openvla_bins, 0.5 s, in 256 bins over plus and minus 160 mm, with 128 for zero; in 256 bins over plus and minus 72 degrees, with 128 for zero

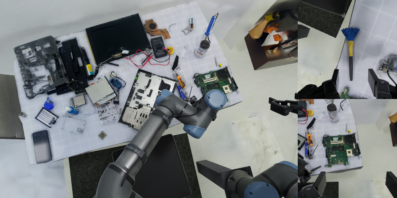R 466 -4 701, -8 -31 95, 99 -17 3, 88. L 248 62 1038, 0 20 98, -59 -79 16, 47. Camera 1111, 0 -19 -98

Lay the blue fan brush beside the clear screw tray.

128 128 128 128 128 128 255 130 136 171 128 128 128 136
